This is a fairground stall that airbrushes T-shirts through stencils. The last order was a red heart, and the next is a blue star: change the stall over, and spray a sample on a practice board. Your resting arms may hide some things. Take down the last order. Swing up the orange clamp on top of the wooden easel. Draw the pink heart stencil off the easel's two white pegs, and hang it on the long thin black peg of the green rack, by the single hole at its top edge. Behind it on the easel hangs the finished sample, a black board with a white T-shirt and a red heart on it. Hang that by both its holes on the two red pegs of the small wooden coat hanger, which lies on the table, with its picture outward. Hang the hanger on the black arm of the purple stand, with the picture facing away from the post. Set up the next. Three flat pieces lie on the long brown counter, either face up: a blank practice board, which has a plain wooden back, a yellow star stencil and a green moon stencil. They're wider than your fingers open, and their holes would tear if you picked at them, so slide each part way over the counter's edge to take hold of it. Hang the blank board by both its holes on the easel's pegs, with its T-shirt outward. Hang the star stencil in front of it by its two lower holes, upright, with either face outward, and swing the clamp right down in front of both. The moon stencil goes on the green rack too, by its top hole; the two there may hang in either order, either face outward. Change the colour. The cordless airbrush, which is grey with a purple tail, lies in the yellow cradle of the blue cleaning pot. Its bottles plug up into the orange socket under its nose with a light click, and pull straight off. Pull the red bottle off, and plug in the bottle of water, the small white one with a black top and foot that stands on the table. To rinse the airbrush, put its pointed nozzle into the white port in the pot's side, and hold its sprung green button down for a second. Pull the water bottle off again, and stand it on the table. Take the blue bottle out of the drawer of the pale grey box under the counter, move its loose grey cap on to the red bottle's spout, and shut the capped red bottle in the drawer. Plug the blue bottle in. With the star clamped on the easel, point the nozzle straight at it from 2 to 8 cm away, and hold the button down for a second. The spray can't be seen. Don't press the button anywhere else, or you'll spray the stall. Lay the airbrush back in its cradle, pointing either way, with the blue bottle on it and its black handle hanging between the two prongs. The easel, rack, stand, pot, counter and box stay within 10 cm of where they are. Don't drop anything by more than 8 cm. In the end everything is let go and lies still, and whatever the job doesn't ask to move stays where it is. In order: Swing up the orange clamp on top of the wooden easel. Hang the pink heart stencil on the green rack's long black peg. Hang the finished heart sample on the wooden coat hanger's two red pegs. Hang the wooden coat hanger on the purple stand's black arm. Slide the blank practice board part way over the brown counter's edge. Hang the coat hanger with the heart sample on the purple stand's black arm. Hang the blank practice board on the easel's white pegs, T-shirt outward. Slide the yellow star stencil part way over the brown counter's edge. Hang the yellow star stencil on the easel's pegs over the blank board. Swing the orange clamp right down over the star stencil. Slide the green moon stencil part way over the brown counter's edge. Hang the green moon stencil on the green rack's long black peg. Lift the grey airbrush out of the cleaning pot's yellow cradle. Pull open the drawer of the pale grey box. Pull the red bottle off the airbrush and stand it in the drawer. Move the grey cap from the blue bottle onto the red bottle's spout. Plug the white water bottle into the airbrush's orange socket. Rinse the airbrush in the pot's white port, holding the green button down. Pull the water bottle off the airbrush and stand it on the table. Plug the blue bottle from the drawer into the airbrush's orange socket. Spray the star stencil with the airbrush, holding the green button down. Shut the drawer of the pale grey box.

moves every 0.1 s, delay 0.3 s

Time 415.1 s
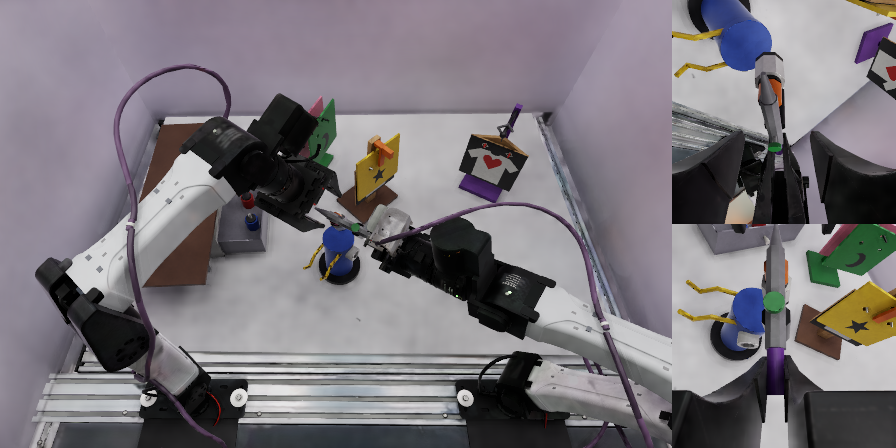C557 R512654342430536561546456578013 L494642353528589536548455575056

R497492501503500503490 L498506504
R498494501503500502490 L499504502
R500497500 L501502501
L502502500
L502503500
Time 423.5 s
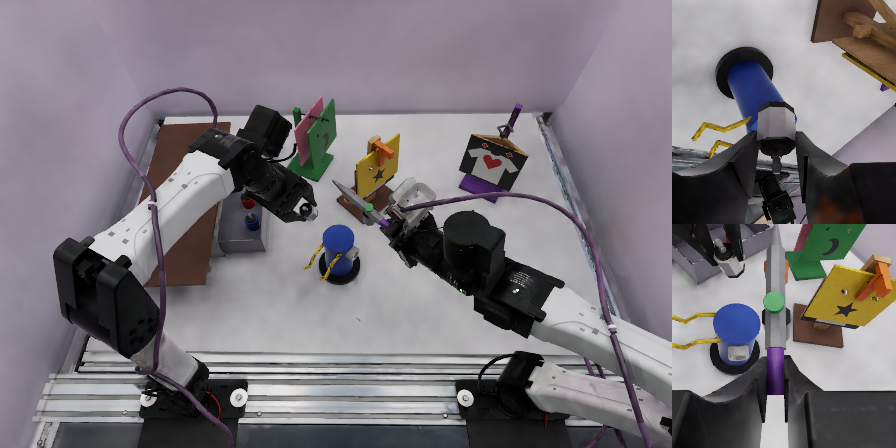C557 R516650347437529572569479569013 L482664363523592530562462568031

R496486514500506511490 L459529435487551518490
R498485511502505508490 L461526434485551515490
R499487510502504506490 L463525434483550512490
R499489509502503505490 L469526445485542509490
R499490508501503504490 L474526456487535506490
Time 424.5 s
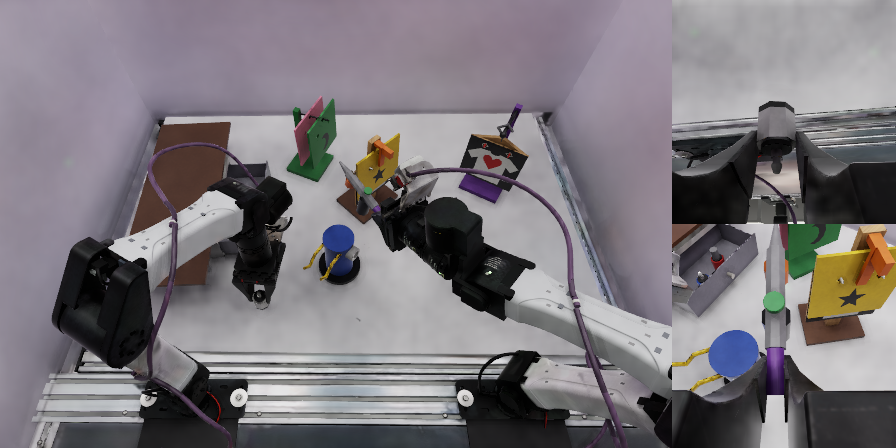C557 R514652356444527578582501558013 L459690327498600491599501488031

R500502499 L498528491498502500490
L498524492
L498520492
L499514492
L498511491
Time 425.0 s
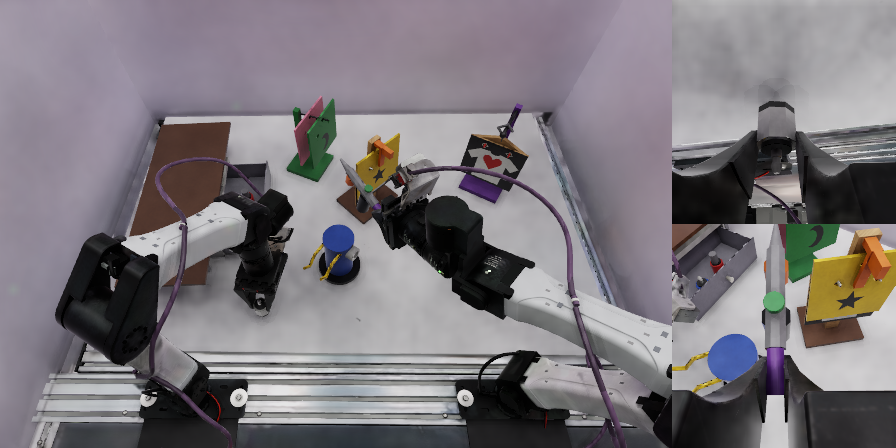C557 R514651356445527579582502557013 L459698326498600491599500484031

L497508490497501501490
L497507489497501501490
L496507488496501501490
L496507488496501501490
L496505489496501501490
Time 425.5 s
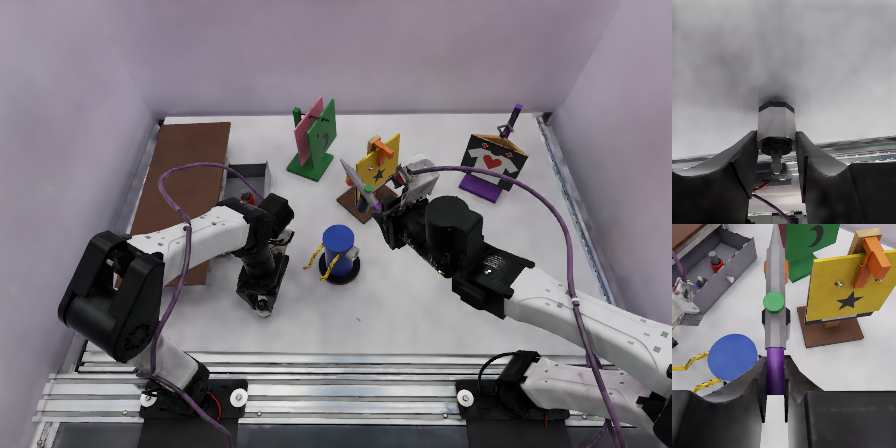C557 R514651356445527579582502557013 L459701327499600493599500483031

L498502493
L500500497
L500500498
L500500498
L500500498
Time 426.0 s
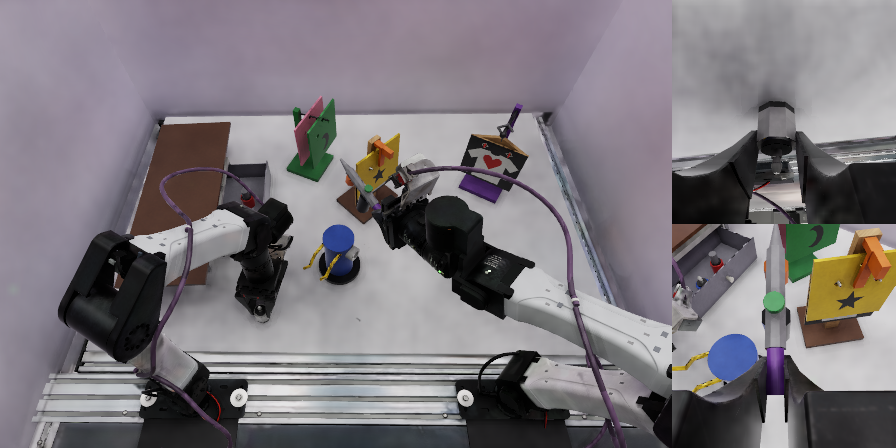C557 R514651356445527579582502557013 L458702325498599490599500483031

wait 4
L500500500500499500514
L499500500500499501514
L500500500500500501514
hold
hold
hold
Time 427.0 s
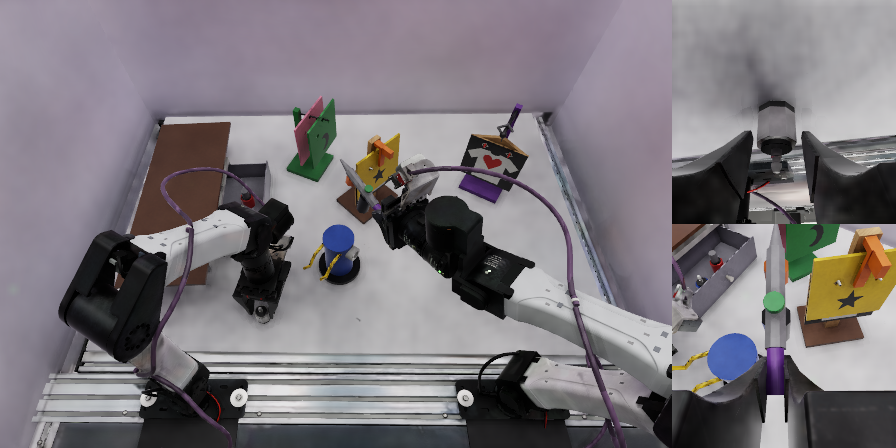C557 R514652356445527579582502557013 L458702324498599490598500482043

hold
L498489499
L498478498
L497469498500497500500
L499462502502494499500
L500461507503491500516
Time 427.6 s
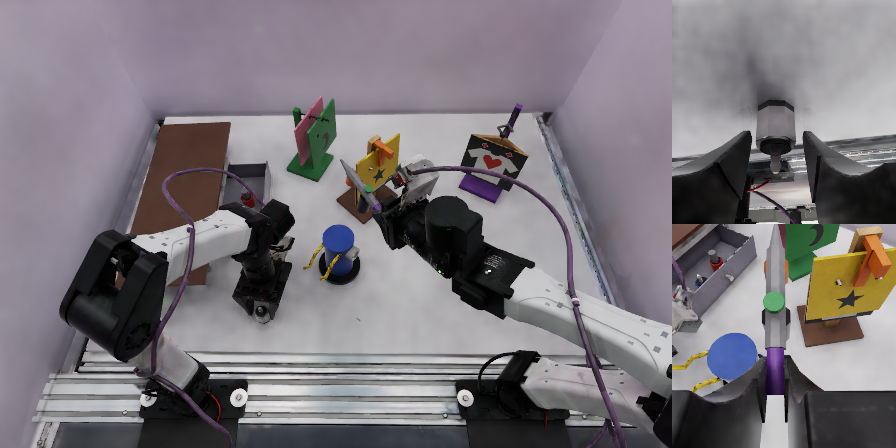C557 R514652356445527579582502557013 L458702323498599488598500482044

L498463507501489502516
L499466517502479505512
L499467527503469507500
L499471539505459509500
L497475546506452510500
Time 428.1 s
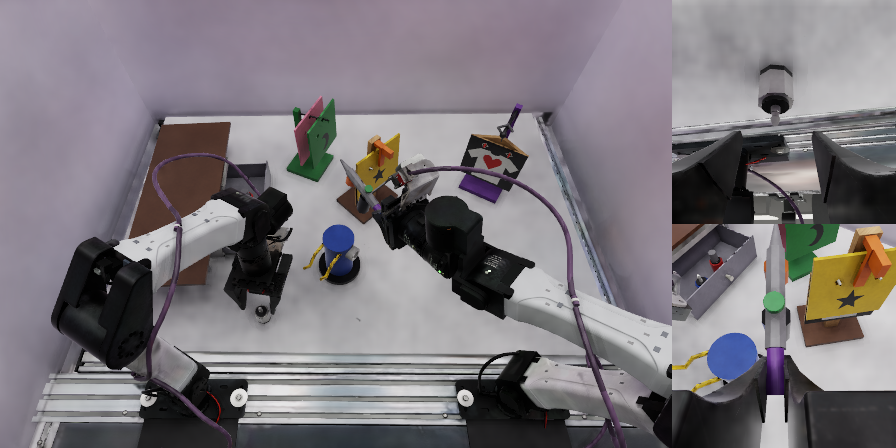C557 R514652356445527579582502557013 L459692324497599488599501487060

L493479550506449511500
L491480551507447511500
L487482553508447512500
L485484553508447512500
L480486553509447512500
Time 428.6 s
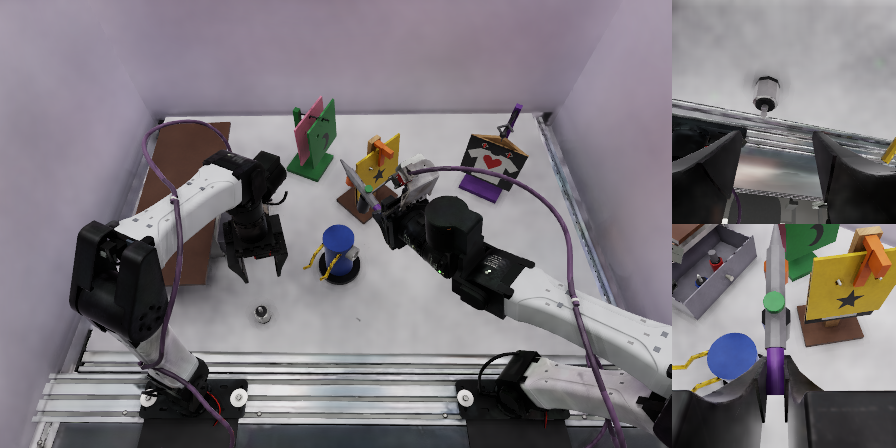C557 R514652356445527579582502557013 L460683340494599491594508533060

L477487553509446512500
L472489552510446511500
L469489552511447511500
L465492550511449511500
L462493549511450511500
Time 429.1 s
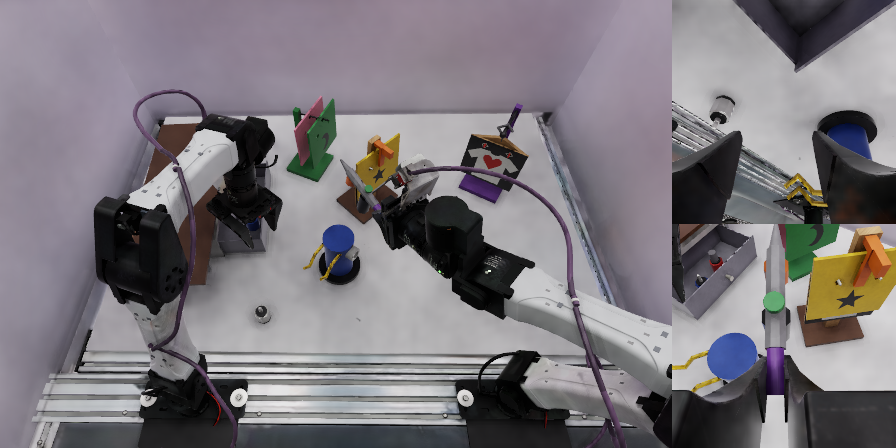C557 R514652356445527579582502557013 L456679362488599494557512581060

L468501542510461509500
L475506535509472508500
L483512522507483506500
L489514518507490504500
L490516513506494503500
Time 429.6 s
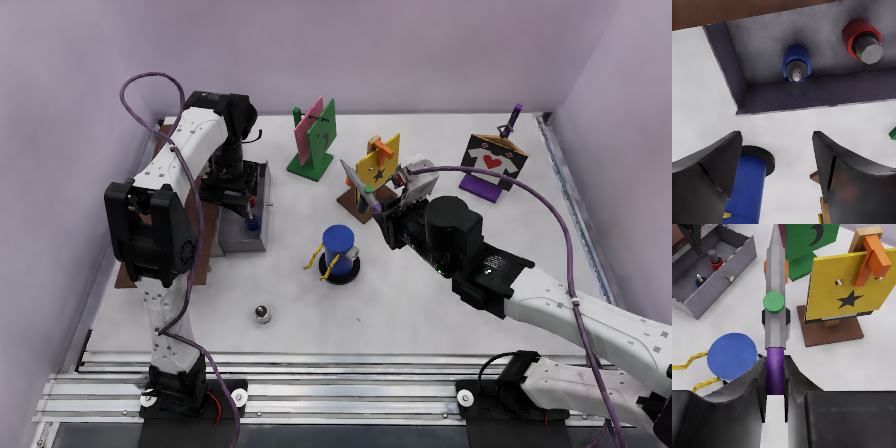C557 R514652356445527579582502557013 L446679380481598496506505600060

L490521507503496503500
L490514506503497503500
L490506507504497503500
L490500508505497503500
L490499507504497503500
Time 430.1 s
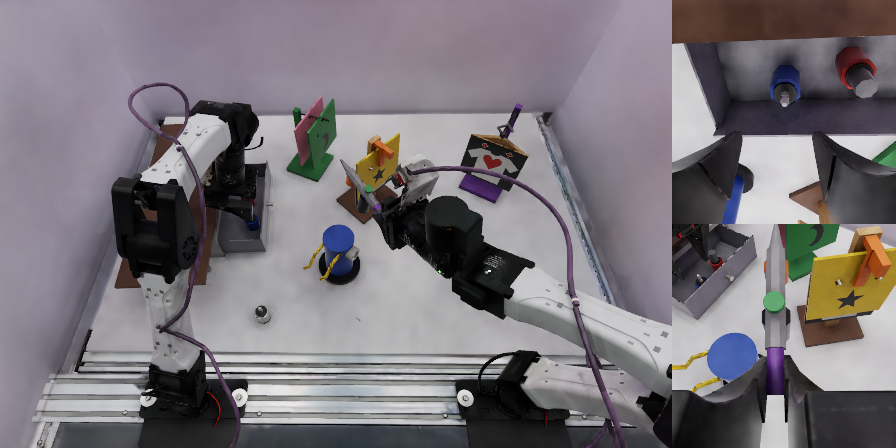C557 R514652356445527579582502557013 L444686382480598495497504600060

L490498506503498503500
L490497505503498503500
L491497505503498503500
L493497504502498502500
L497497502
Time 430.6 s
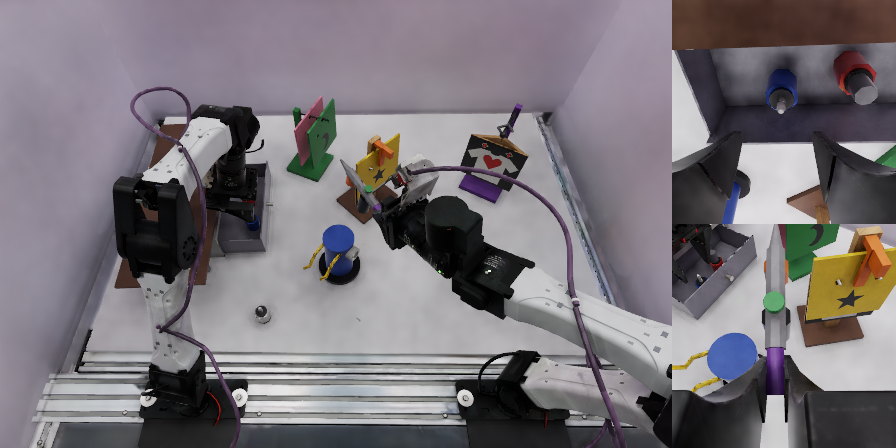C557 R514652356445527579582502557013 L444687383479598497496503600060

L499497500
L501497500
L501497500
L501497500
L501497500
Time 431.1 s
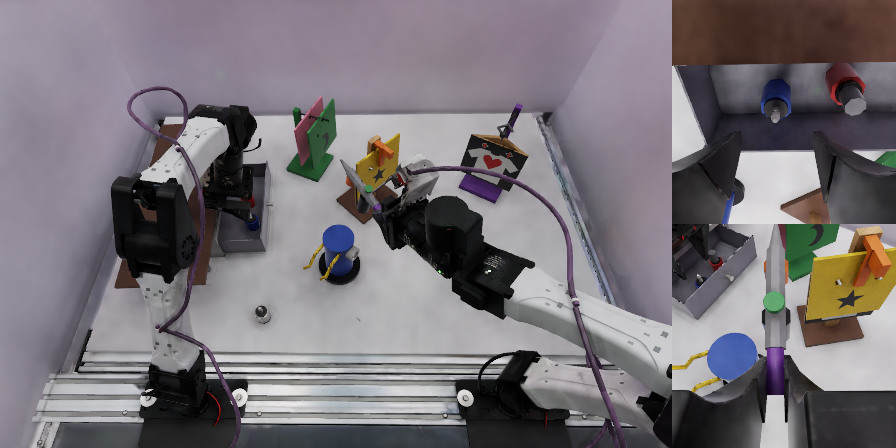C557 R514652356445527579582502557013 L442687385477597498494501600060

L501497500
L501497500
L501497500
L501497500
L501497500
L501497500
L501498500
L501498500
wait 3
L501503501501501500500
L502508501
L502513501
L502520500
L501527499
L500531499499501500500
L501529501
L501526502
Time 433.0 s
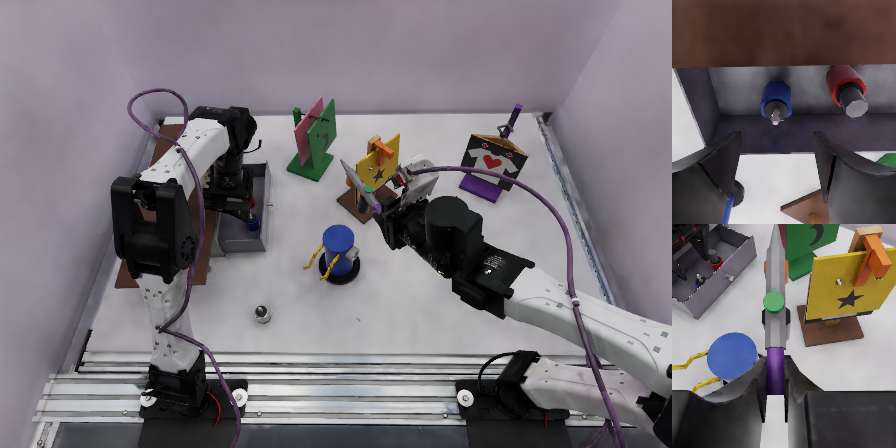C557 R514652356445527579582502557013 L441689384477597498494501600060

L501523501
L501522499
L501521498
L501520497
L501518497
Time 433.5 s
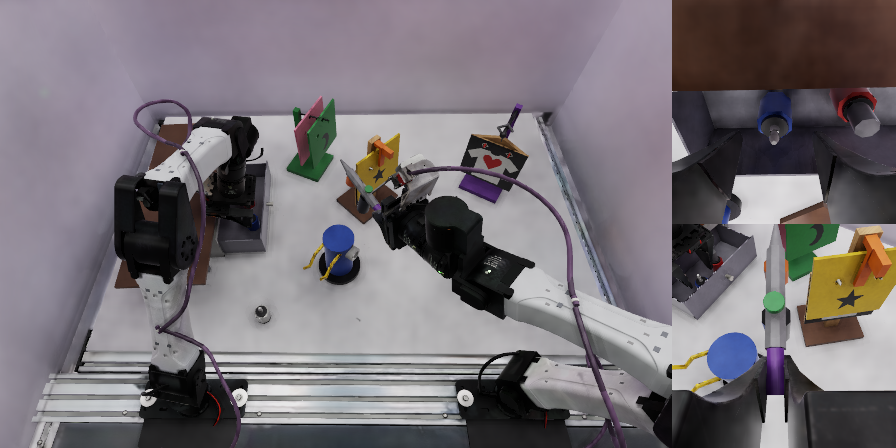C557 R514652356445527579582502557013 L442694385477597499494500600060

L501517497
L501515497
L501515497
L501515496
L500515496
